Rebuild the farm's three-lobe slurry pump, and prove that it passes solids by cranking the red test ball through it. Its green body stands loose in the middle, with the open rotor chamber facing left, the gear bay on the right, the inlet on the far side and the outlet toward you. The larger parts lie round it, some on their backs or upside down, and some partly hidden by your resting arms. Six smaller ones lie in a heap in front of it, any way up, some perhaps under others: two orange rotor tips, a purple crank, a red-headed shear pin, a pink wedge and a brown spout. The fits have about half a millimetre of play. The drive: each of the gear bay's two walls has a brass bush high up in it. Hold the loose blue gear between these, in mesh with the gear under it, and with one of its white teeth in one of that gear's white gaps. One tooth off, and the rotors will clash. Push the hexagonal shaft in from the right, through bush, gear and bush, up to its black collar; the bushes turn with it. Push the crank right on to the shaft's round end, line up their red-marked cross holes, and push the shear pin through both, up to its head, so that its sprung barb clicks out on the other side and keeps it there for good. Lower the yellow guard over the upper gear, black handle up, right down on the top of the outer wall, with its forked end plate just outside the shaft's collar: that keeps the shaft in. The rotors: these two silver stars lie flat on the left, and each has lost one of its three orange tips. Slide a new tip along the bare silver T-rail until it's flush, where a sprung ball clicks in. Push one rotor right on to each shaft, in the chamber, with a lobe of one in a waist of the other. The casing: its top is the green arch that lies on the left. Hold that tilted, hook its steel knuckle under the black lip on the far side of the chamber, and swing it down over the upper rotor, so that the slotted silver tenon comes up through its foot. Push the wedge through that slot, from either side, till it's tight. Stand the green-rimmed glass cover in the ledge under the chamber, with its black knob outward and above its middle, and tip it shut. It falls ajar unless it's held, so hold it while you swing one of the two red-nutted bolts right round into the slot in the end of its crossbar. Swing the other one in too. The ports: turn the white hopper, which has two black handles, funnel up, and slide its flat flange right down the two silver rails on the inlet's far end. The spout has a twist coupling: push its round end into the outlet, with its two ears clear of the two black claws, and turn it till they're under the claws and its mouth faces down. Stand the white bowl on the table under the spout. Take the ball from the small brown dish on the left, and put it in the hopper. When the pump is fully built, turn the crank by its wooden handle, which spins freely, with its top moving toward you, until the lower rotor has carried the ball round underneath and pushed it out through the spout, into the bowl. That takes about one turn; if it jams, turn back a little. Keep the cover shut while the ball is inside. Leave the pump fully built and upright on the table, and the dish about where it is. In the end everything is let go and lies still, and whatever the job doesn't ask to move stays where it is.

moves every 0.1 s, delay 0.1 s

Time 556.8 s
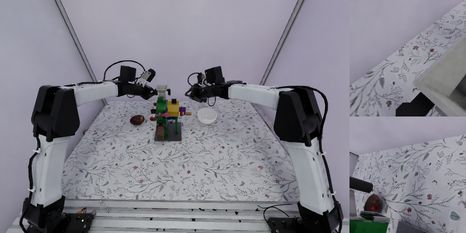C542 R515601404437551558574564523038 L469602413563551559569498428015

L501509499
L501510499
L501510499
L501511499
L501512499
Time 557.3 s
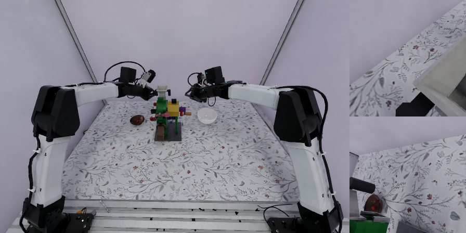C542 R515601404437551558574564523038 L469603413563550559569499428015

L500513499
L500513499
L500513499
L500514499500500502490
L500515499
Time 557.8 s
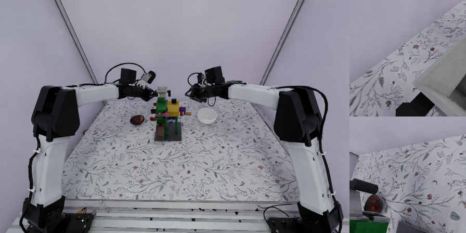C542 R515601404437551559574564523038 L469604413563550560569499428015

L500516499
L501514499
L500514499
L500514498
L500515498
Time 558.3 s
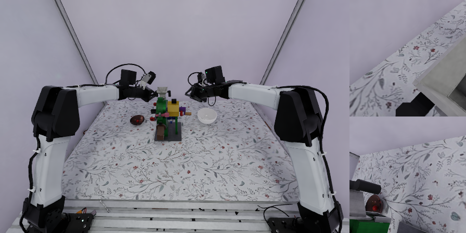C542 R516601404437551559573564523038 L470605413563549560569500428015

L500515498
L499514498
L498513499498500502490
L498511499
L498511499
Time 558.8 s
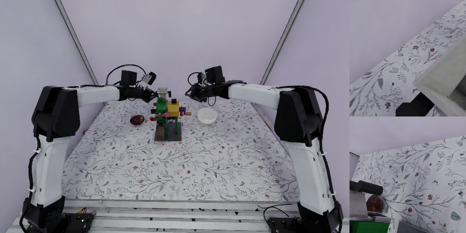C542 R516601404437551559574564523038 L470605413563548560569500428015

L498511499
L498510499
L498510499
L498510499
L498510499
L499510499
L499510499
L499509499
L499509499
L499509499
L500509498
L500509498
L500509498
L499509499
L499508499
L499508499
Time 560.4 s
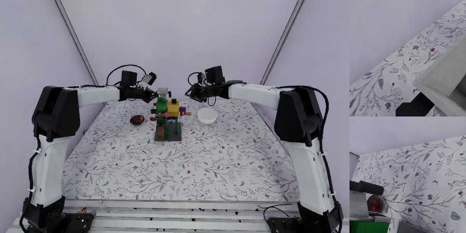C542 R516601404437551559574564523038 L470606413563549560569501427015

L500503498
L500497498
L500496498
L500496498
L500496498
L500496498
L500496498
L500496498
L500496498
L500496498
L500499498
L500501499
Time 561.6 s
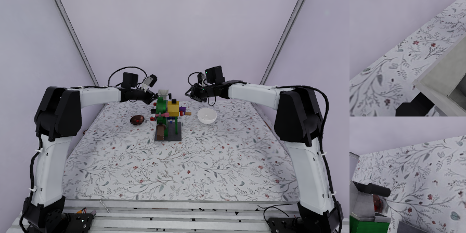C542 R516601404437551559574564523038 L470609413562550560569501427014

L500504499
L500506499
L500508499
L501509500
L501510500
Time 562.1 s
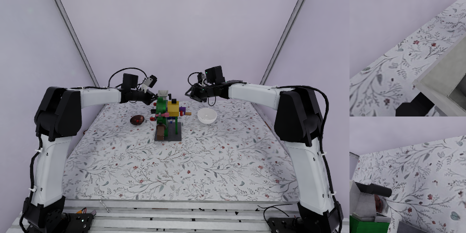C542 R516601404437551559574564523038 L470610413563550560569501428014

L501512500
L500512500
L501511500
L501510500
L501510500
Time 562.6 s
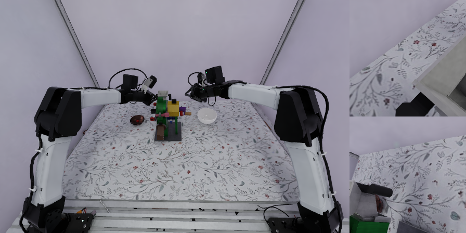C542 R516601404437551559574564523038 L470610413563549560569500428014

L501510500
L501510500
L501510500
L501510500
L501510500
L501508500
L500505500
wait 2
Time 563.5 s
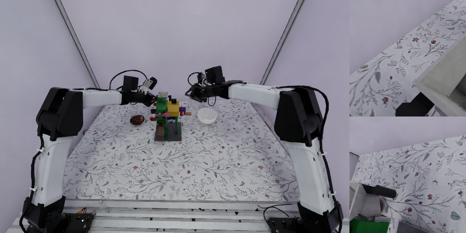C542 R516601404437551559574564523038 L470612413563550560569500427014

hold
L500500500500500500514
L500499500500500500514
L500499500500500500513
L501486508506499498500
L502470515511498497500
L503464517513498496500
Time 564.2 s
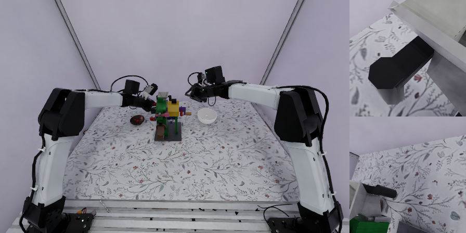C542 R516601404437551559574564523038 L469622408562559552567493426027

L503464518513498496500
L503464517513498496500
L503465517513498496500
L503468515511498497500
L501475511509498498500
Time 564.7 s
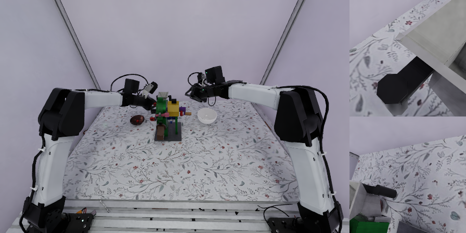C542 R516601404437551559574564523038 L470618411563555555567496426027

L500482507506498499500
L499490503503498499500
L499494500
L499495499
L500496498
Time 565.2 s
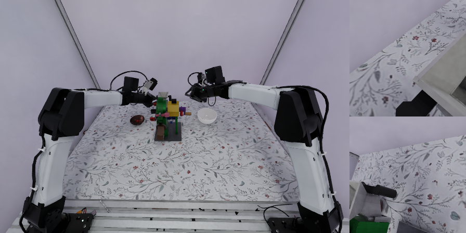C542 R516601404437551559574564523038 L470614414563550559568500427027

L500497497
L500499497
L500503497
L500506497
L500508497
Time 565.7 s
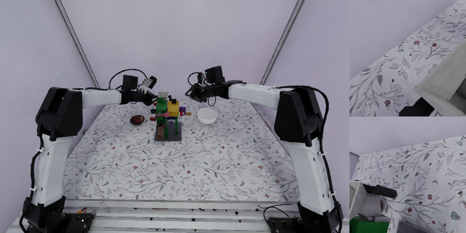C542 R516601404437551559574564523038 L470611414563549560569501427027

L500508497
L500506498
L501504499
L500503500
L500503500
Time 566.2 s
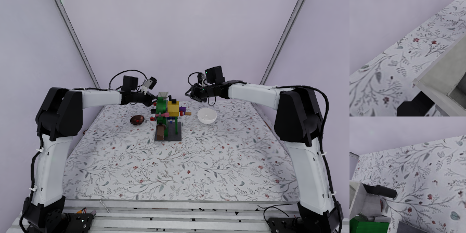C542 R516601404437551559574564523038 L470612413563549560569500427027

L500502500
L501502499
L501502499
L500502500
L500502500
L500502500
L500502500
L500502500
R506505496501499492500 L492496492499500501509
R512509493502498485500 L485490484500500501509
R517513490503497479500 L476486476499499501506
R522512489504497475500 L469476475500497501500
R524509488504496474500 L467481484498491501500
R524505487504494473500 L468496490495486503500
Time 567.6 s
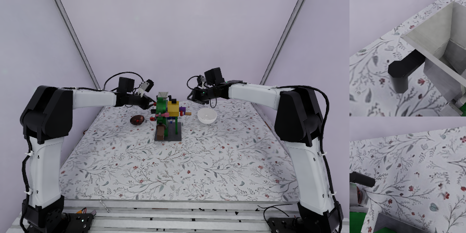C542 R520607402445561557583550525038 L464612406561553559570498429035

R524505485504493473500 L470515493490481505500
R524506484503492473500 L470531492486478506500
R524506481503491473500 L469535491484477507500
R525508478502491473500 L469530491485476507500
R525513475502490473500 L469524491486476506500
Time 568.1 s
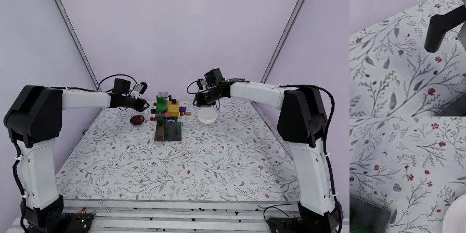C542 R529613397462575554592521534038 L453618402543565563585494447035

R525516473501489473500 L470524490486476506500
R524517472500488473500 L471525488486476507500
R523516473500488474500 L472525488486476507500
R517508480501491481500 L478520491490482506500
R510501488502494487500 L479520492490483505500
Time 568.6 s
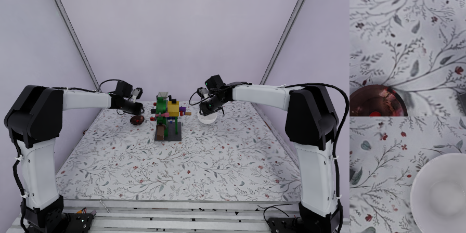C542 R537621388477584549590499544038 L446625399525576560595493469035

R504494495502496493500 L480520494491484505500
R501491497502498496500 L481522494490484505500
R500491497502499497500 L485519496493488505500
R499491497502499497500 L487518498493489505500
R499492498 L488519498493491505500
